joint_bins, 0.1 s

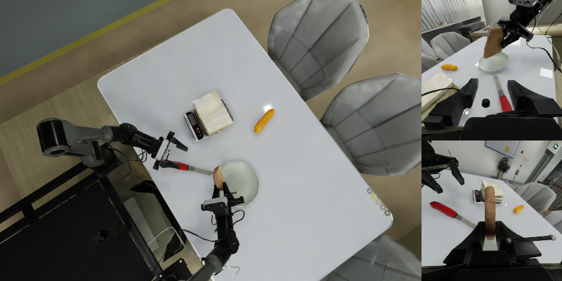R joints 5 100 -49 -80 -49 29, 362 -74 142, 42 82 -40, 90 -32 29, 16. L joints -14 83 -23 59 -46 -20, 286 106 135, 57 -72 -40, -82 -52 -24, 56. Camera 295 -110 1165, 12 20 -97, 86 -51 0

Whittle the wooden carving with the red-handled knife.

125 134 124 128 132 137 0 116 123 136 102 137 130 177
